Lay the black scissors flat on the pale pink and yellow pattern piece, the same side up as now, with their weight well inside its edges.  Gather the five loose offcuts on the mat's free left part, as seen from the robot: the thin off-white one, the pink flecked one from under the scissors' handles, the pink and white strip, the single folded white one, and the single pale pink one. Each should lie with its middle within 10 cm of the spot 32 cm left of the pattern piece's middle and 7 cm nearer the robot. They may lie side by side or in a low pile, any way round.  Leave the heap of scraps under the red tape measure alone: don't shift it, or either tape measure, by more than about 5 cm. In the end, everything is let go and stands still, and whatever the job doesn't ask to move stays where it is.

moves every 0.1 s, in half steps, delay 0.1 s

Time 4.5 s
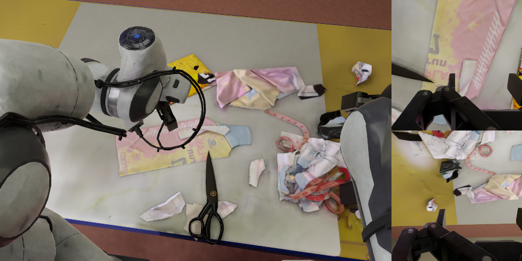C559 R590644346507588546401500515089e554600200 L483705380507599510457494590067e443574284

L557580541492536509500
L556580540492534509500
L559580540492534509500
L554582536492532509500
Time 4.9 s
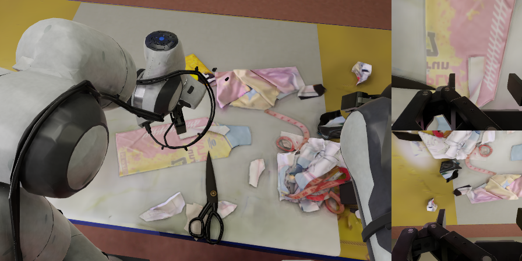C559 R590644346507588546401500515089e554600200 L490717383504600504474497597067e455577297

L550580532493530507500
L537560525496524504500
L527554521499514501500
L517544517500508500500
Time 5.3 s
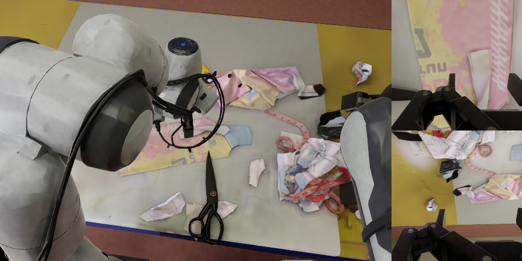C559 R590644346507588546401500515089e554600200 L497729387499600500489500599067e466582308

L513538513
L509526511
L507524510
L507520510
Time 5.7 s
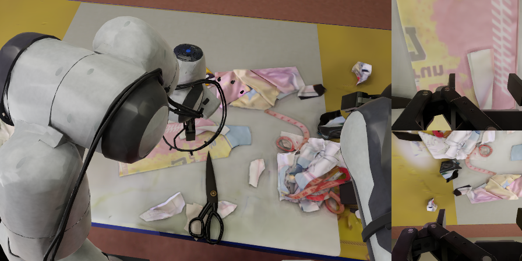C559 R590644346507588546401500515089e554600200 L497734387498600500490500599067e469585312

L507520510
L506520508
L504518510
L504520510
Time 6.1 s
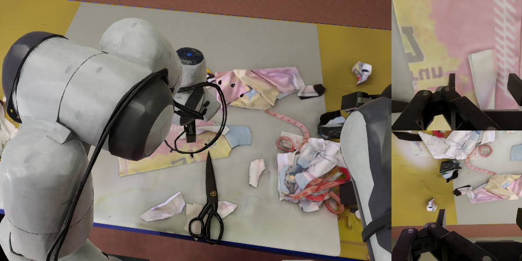C559 R590644346507588546401500515089e554600200 L497737387498600500490500599067e471587313

L504520510
L504514510
L504508510
L504504510
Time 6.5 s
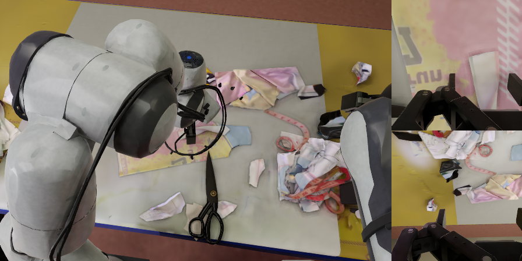C559 R590644346507588546401500515089e554600200 L497739387498600500490500599067e471588315

L504500510
L506500508
L503500506
L501502504
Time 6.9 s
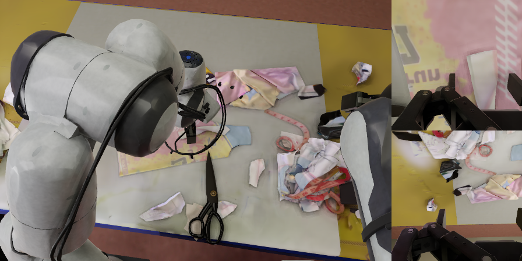C559 R590644346507588546401500515089e554600200 L498739388499600500490500600067e471588315

hold
hold
hold
hold
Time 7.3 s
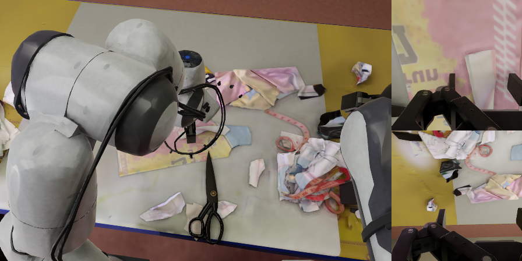C559 R590644346507588546401500515089e554600200 L498739388499600500490500600067e471588315

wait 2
L500504500
L500510500
L500510500
L500508500
L500504500500500500460
L500500500499500499460
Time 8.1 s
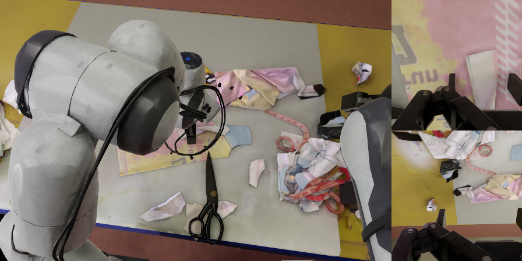C559 R590644346507588546401500515089e554600200 L498741388499600500490500600066e472589316

L500500500499500499460
L499500499499500499460
L497504489497500500461
L497502489499500501461
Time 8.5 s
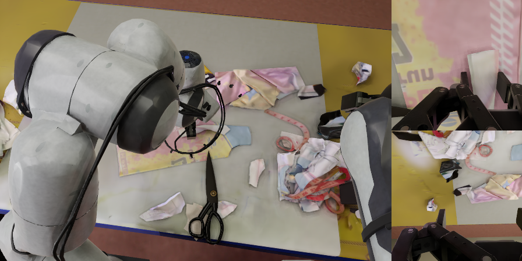C559 R590644346507588546401500515089e554600200 L498740389500600501490499600039e472589316

L498502490499500501462
L498502490
L498502490
L498502490
L498502490
L498502490
L498502490
L498502490
L498502490
L498502490
L498502490
L498502490
L498502490
R487510499497500500470 L498488490499498501490
R476520499497500500470 L497474492
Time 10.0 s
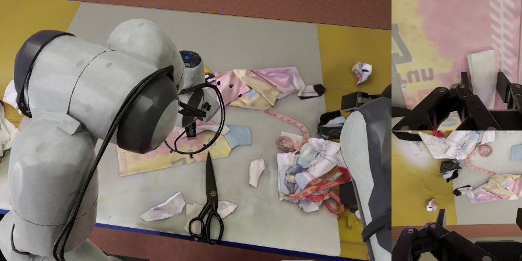C559 R590644346507588546401500515089e554600200 L498740389500600501490499600039e472589316

R453538499494498500470 L490450487499494501490
R435552498492498500487 L483426486499490501490
R421558498490500502500 L464414485501486501490
R415560499492500503500 L449408487503486500490
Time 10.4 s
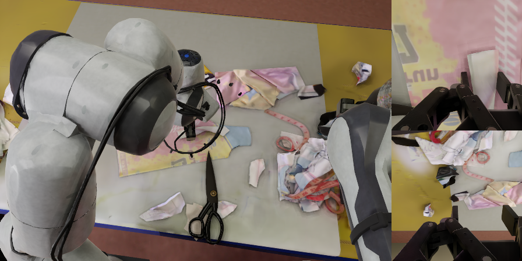C559 R585649345507590543401502513059e555600200 L497738387500600498488502599039e470588315

R415560499493500504500 L432420484504486499490
R417560500493500504500 L422434480504488499490
R418562501492500506500 L416448477506488500490
R418562501492500506500 L416456477506488500490
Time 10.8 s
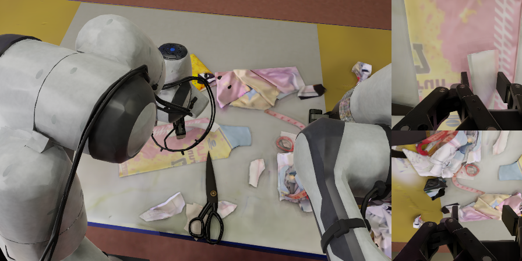C559 R573658344507592538401502512059e557599200 L488732384500600498482502598039e464583309

R417562503490500504500 L416458483506488500490
R417564503490500504500 L418458487507488498490
R417564503490500504500 L418458490508488497490
R417566503489500506500 L418458490510490498490
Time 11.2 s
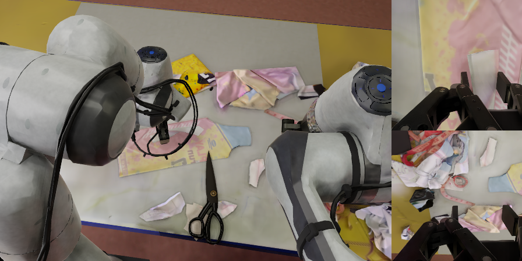C559 R562667343506594533401503510059e559597202 L476730379499600496477504597039e459580305

R417566503489500506500 L418458490510492498490
R417566503489500506500 L418460490511492497490
R415566504489500506500 L418460490511492497490
R415566504487500504500 L418462490511494497490
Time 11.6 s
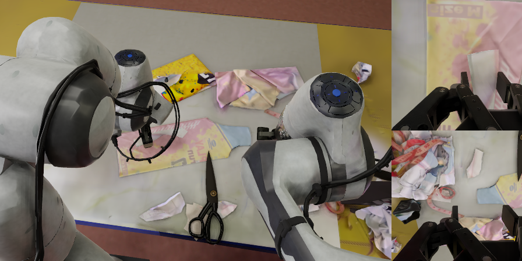C559 R550678343505596528400502508059e561591209 L462729375498600495471504596039e452577301

R415568501487502504500 L418462490510494496490
R415568501487502504500 L419462491510494496490
R412566501487502504500 L418464493511494497490
R411564503487500504500 L418464493511494497490
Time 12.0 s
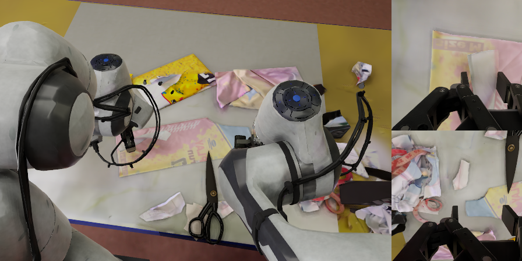C559 R540688342504597523400503507059e561585218 L450728371498600495467504594039e447576298

R410562504489500506500 L418468493511494497490
R407562504487500507500 L418468493511494497490
R407564504487502507500 L418472493511492497490
R408566503486502506500 L418472493513492498490
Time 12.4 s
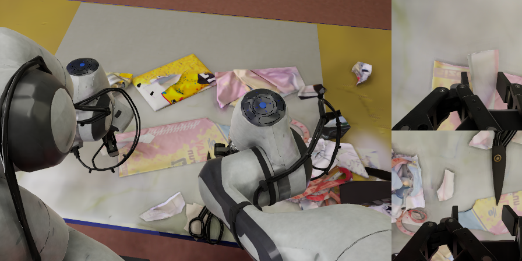C559 R529697342504598519400503506059e559579229 L438728367499600494463505593039e443575295

R411570500486502506500 L418476493513492498490
R414574497486502506500 L418478493513492498490
R424580493485502507500 L419480494511492497490
R433584491483500506500 L418484496513492498490
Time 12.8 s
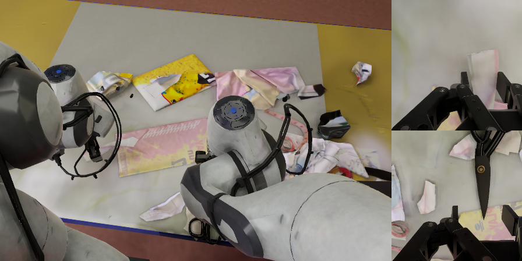C559 R518707340503599513400502504059e556575244 L427729363499600495458504590039e440575293

R455588487482500505500 L417486497513492498490
R473592482482500505500 L415490496513492498490
R491592480485500504500 L417498497511492500490
R503590480487500502500 L421506498510492498490
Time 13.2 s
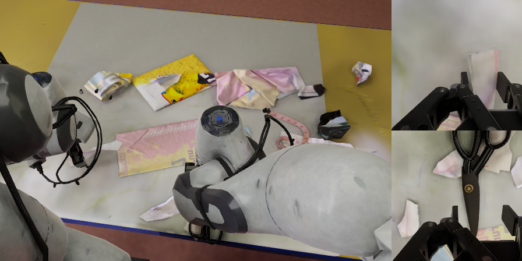C559 R514720336500600505400500503059e553574259 L416730359500600496454504589039e438575293

R505568486492500500500 L438506504508494500490
R507562487 L451518511507496504490
R506554491497500500500 L459524516506496506490
R504548493 L466528518506498506490
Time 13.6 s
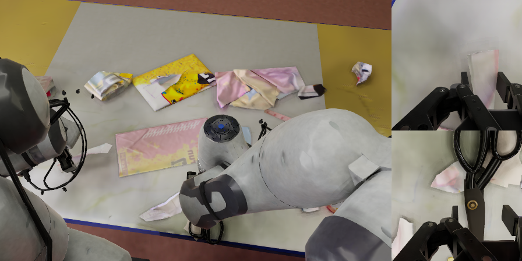C559 R515729334500600501400500503059e553575272 L410732357503600498451503587039e438576296

R503538491 L471524519504500507490
R501534493 L472518523504500507490
R501530496 L472514526504500507490
R501528499 L472508529506500506490
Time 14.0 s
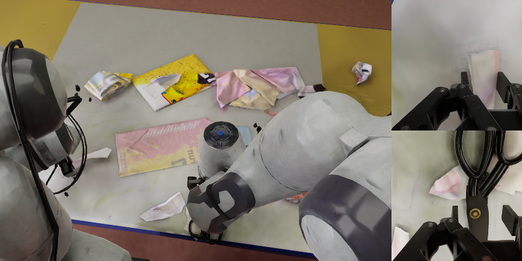C559 R515734333501600501400501502059e553576280 L410737355502600497451504587039e440577302

R503526500 L472506529506500506490
R501524501 L474504530506500506490
R499524501 L474506530506502506490
R494524503 L474506530507502504490
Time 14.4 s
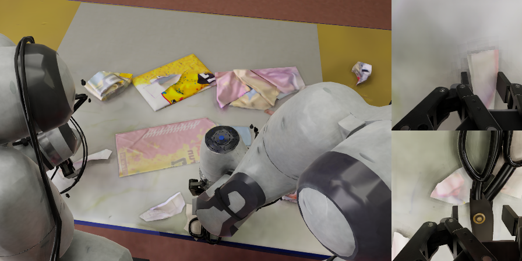C559 R516737333501600501400501502059e554577284 L410739355502600497450504587039e441579305

R490518502 L474504530507500504490
R489512503 L474500527506500506490
R489506503 L475496529506500506514
R492504506 L476492530506500506514
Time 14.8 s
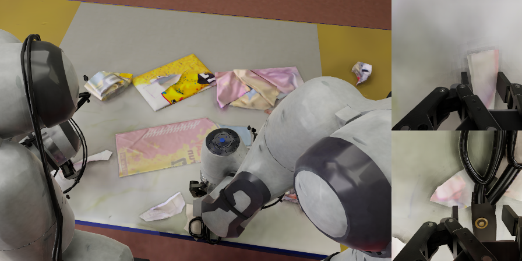C559 R516739333500600500400500503059e554578287 L410740355502600497451503587039e441579307

R493502504 L476492530507500504514
R493502504 L476492530507500504511
R494502503 L481494523504500504500
R496502501 L486496514
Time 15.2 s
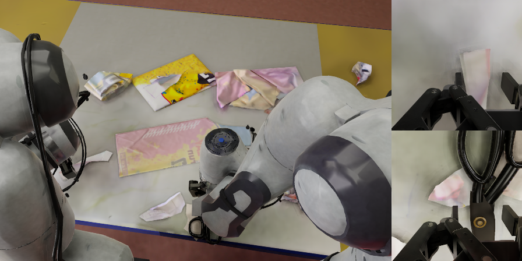C559 R516739333500600501400500503059e554579288 L408740358501600499451501587053e441580308

L493500507
hold
hold
hold
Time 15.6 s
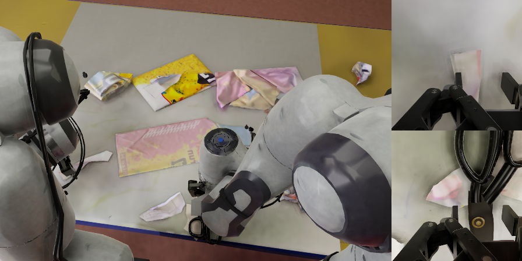C559 R515740333500600500400500503059e554579289 L406740359500600500451500587053e441580308

hold
hold
hold
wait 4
R500504500
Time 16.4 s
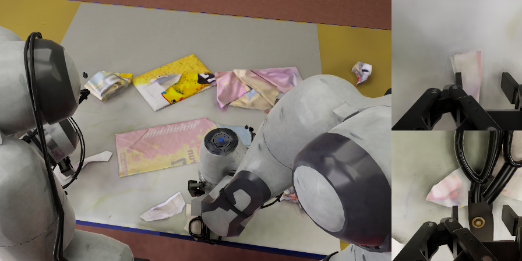C559 R515740333500600500400500503059e554579289 L406740359500600500451500587053e441580309

R500508500
R500508500
R499506499 L503498500
R499504499497502500460 L504498499
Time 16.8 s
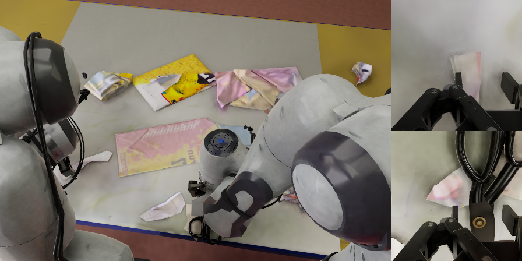C559 R515740333500600501400500503059e554579289 L406740359499600500451500587053e441580309

R497502500497502500460 L504498499
R497502500497502500460 L506498500
R499502499497502500460 L506498500
R500502497497502500469 L504498499
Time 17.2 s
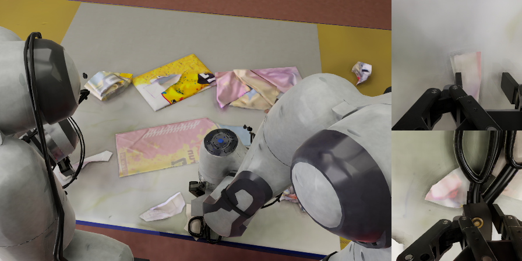C559 R515740334500600501400500503032e554579290 L406740359499600500451500587053e441580309

R501500499497502500469
R501500499497502500469
hold
hold
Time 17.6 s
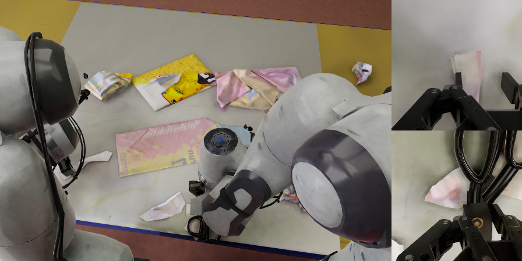C559 R515740334500600500400500505032e554579290 L406740359499600499451500587053e441580309

hold
hold
hold
hold
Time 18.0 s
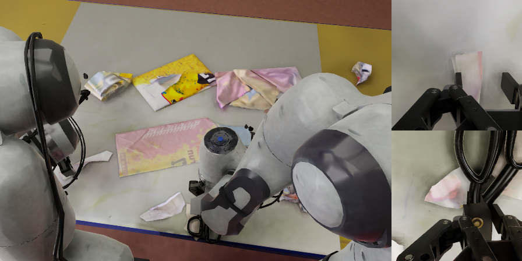C559 R515740334500600500400500504032e554579290 L406740359499600499451500587053e441580309

hold
hold
hold
hold
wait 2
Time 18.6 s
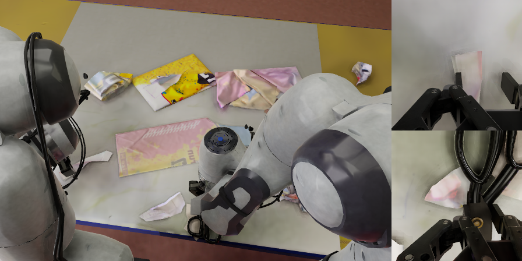C559 R515740334500600500400500504032e554579290 L406740359499600499451500587053e441580308

hold
R501486499500508500490
R501472499500516500490
R499448504501530499490
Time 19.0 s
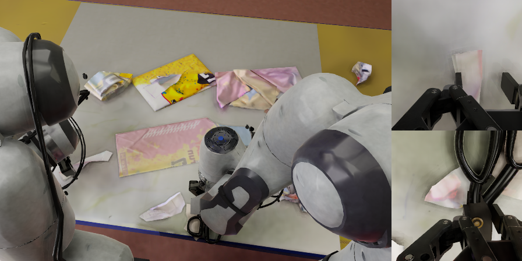C559 R515740333499600499400499506032e554579289 L407739359500600500451500587053e441580308

R499426510503540497490
R496412530508546494490
R494406550513548493490
R488414564515552493490
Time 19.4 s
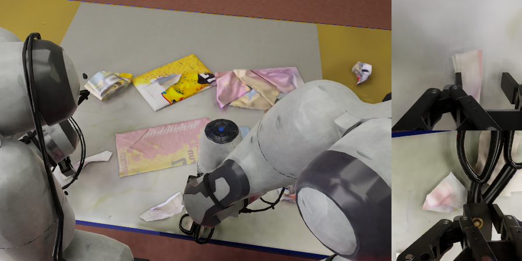C559 R513736332498600494403499525031e553577284 L407739359500600500451500587053e441580308

R480424572514556494490
R474440575510558496490
R470452580508556497490
R469462587507556496490
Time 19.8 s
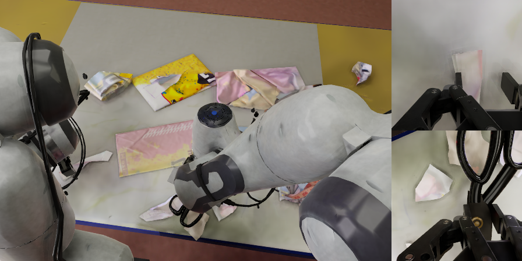C559 R509727341498600496415500553031e553576279 L407739359500600500451500587053e441580308

R463474593507556496490
R458488598506554497490
R454498603506554497490
R452504607504552499490
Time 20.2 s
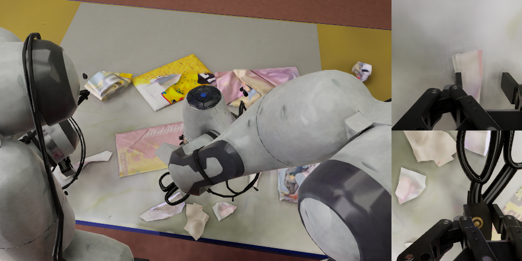C559 R505725351499600498433501574031e554578285 L407739359500600500451500587053e441580308

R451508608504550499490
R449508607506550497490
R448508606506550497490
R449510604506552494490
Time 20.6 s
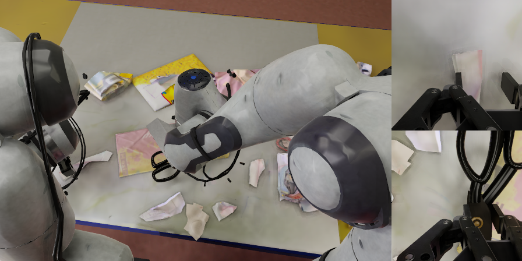C559 R499727362498600497451502587031e554582296 L407739359500600500451500587053e441580308

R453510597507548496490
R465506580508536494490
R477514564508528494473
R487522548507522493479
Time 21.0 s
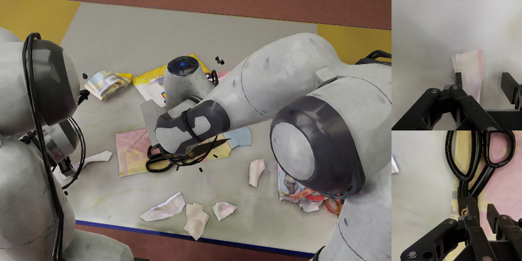C559 R492730373497600497472502596016e551588306 L407739359500600500451500587053e441580308

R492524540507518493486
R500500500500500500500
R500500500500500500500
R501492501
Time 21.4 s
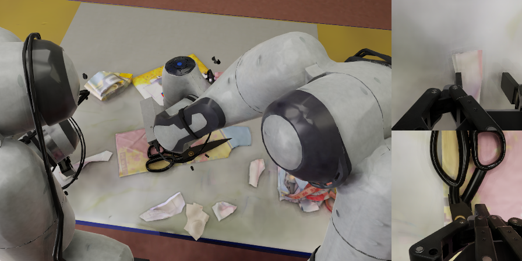C559 R492734374497600495476504597000e550591309 L407739359500600500451500587053e441580308

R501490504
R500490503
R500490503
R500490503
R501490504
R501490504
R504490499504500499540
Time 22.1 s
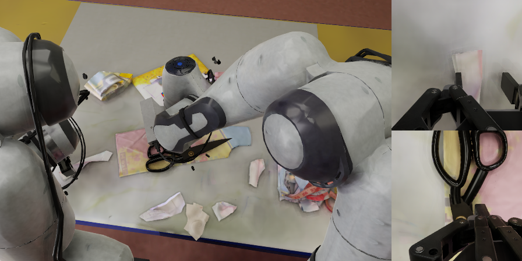C559 R492734374497600495477504597000e550591309 L407739359500600500451500587053e441580308

R507490493506498497540
R512490484508494497540
R519492474510490496540
R525500468511488494530
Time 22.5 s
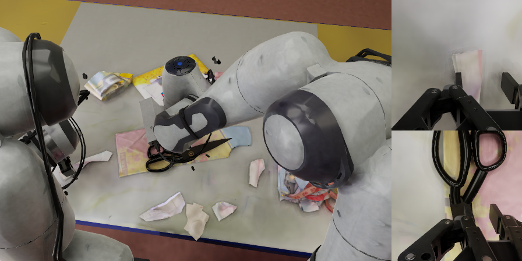C559 R492733373497600496476504597035e550591308 L407739359500600500451500587053e441580308

R526506467513486493517
R522504474510488493505
R518508484508492494500
R515510493508496494500
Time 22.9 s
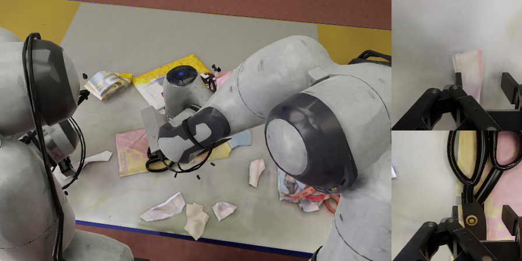C559 R493735369498600498472502596059e550589307 L407739359500600500451500587053e441580308

R514512500508498494500
R511514500507498496500
R508518500507498496500
R507522501506498497500
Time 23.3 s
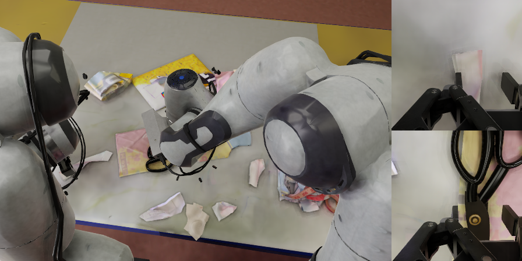C559 R494736369499600499471501596059e550589306 L407739359500600500451500587053e441580308

R506520500506500497500
R504518501
R501516501
R501516501
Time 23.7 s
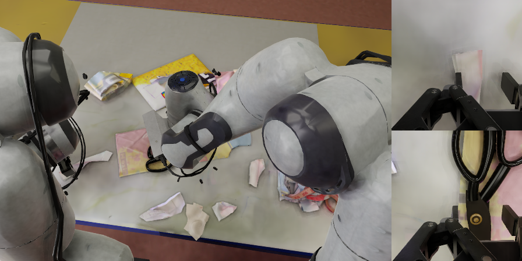C559 R495736368499600499471500596059e549589306 L407739359500600500451500587053e441580308

R501516501
R501516501
R500514500
R500510500
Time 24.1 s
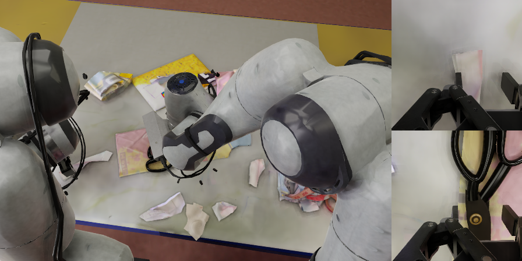C559 R495737369500600501471499596059e549590307 L407739359500600500451500587053e441580308

R500506500
hold
hold
hold
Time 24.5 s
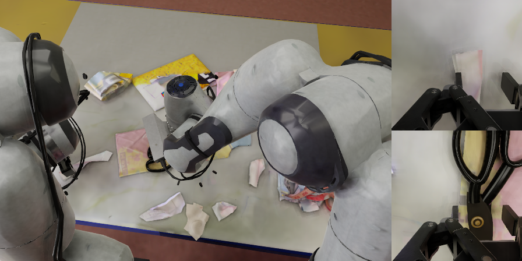C559 R495739368500600501470499596059e548590307 L407739359500600500451500587053e441580308

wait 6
R500502503
R500508503
R500508503
R500508503
R499506501500500500460
R497506500500500500460
R497506500500500500460
